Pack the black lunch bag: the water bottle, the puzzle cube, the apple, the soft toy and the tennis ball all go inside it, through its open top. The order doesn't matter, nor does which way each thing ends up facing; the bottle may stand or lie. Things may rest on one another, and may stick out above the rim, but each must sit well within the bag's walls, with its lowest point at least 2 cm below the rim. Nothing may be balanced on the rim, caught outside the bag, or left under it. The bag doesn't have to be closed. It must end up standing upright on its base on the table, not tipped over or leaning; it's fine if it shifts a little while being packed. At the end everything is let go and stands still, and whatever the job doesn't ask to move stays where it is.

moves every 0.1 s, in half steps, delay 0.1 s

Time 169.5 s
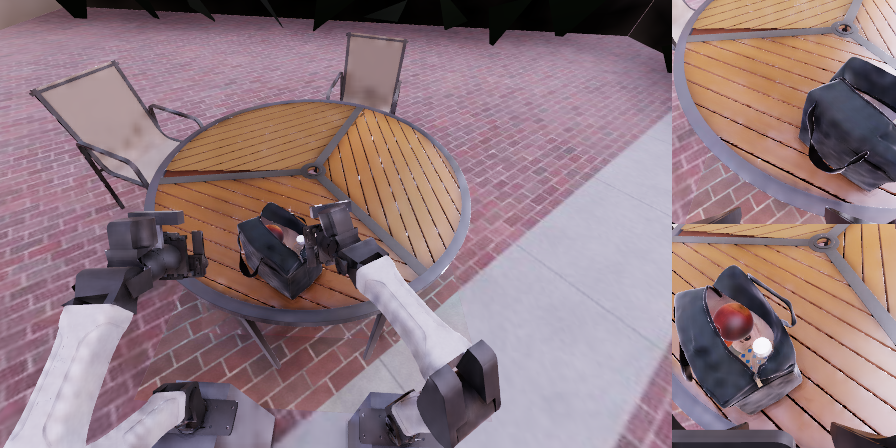C550 R497656354471567569594506533074 L416647339496566575600500506074

R515500473506482494500
R515502476503484494500
R515504476503484494500
R515504476503486494500
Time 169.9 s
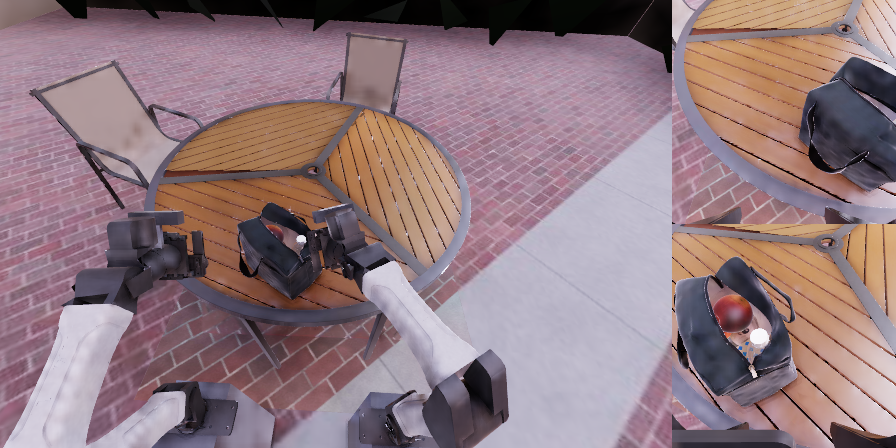C550 R500657353470567568592503538074 L416647339496566575600500506074

R515506473503486494500
R514504474503486494500
R510502479503488497500
R505498480501490499500
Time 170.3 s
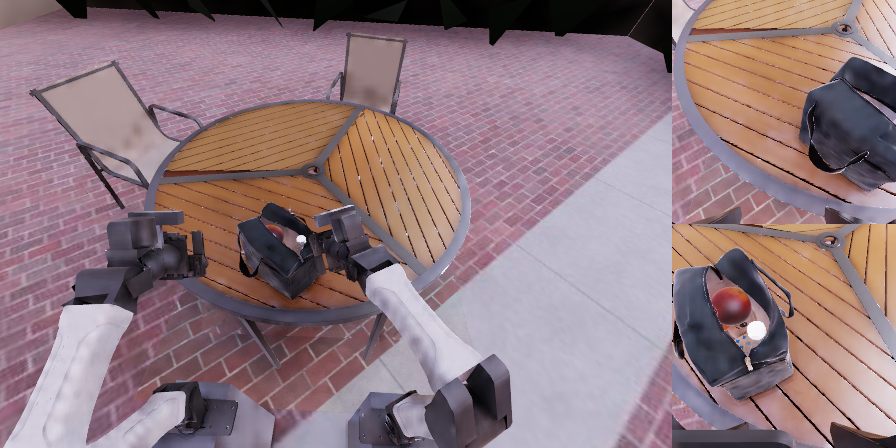C550 R502658351470568567591500541074 L416647339496566575600500506074

R503498480503492500500
R501498482501494501500
R503498480501494501500
R501498482501494501500
R501498482501494501500
R501498482501494501500
R501498482501494501500
R501498482501494501500
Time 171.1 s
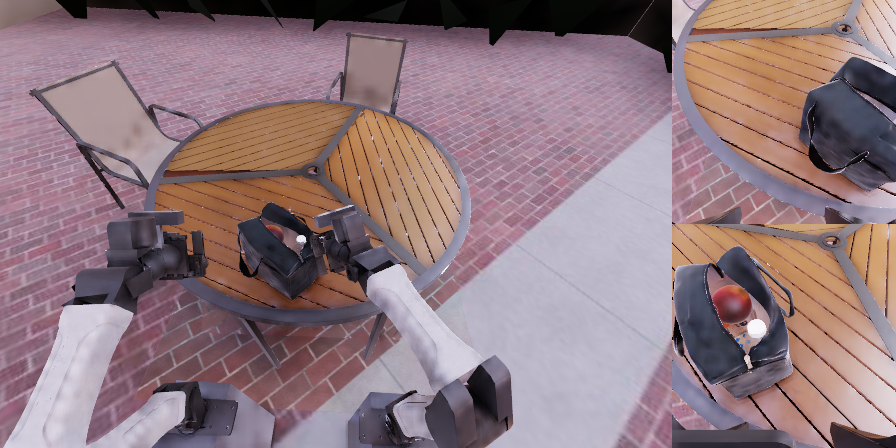C550 R503658351469568567591500543074 L416647339496566575600500506074

R501496487
R500498492
R501500496
R500502497
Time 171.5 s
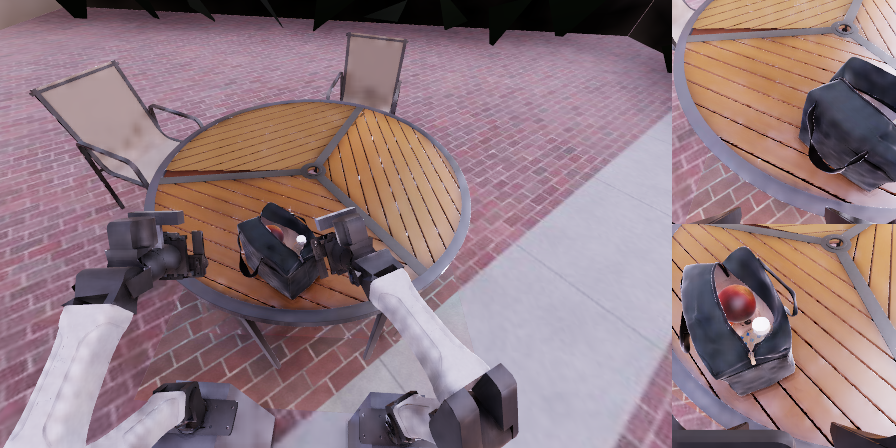C550 R503658349467567567590500544074 L416647339496566575600500506074

hold
hold
hold
hold
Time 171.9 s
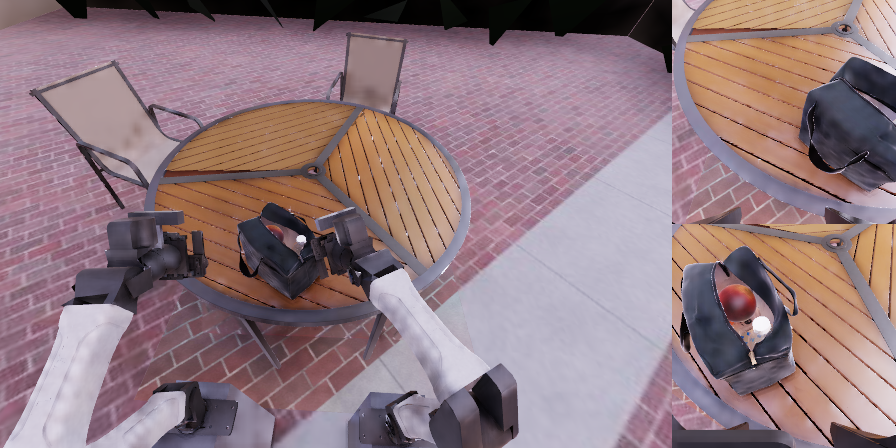C550 R503658349467567567590500544074 L416647339496566575600500506074

hold
hold
hold
hold
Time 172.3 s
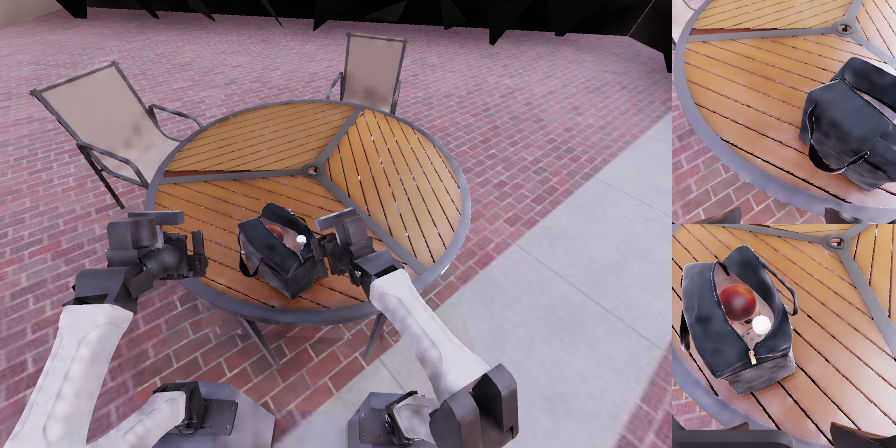C550 R503658349467567566590500545074 L416647339496566575600500506074

hold
hold
hold
hold
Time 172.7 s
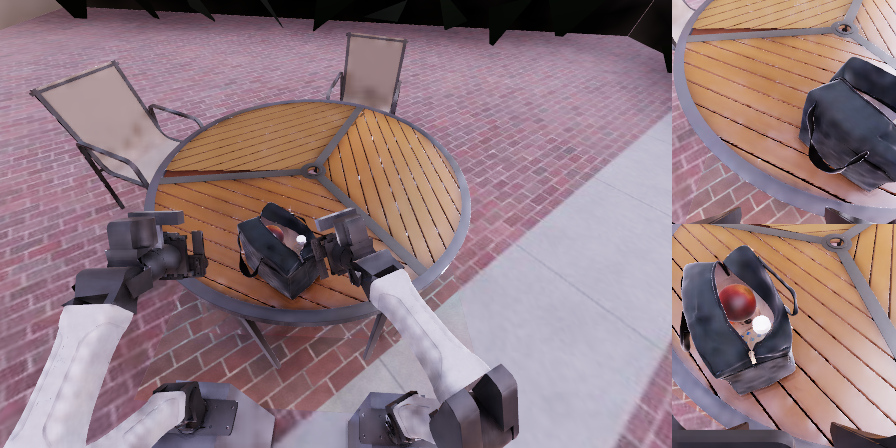C550 R503658349467567567590500545074 L416647339496566575600500506074

done
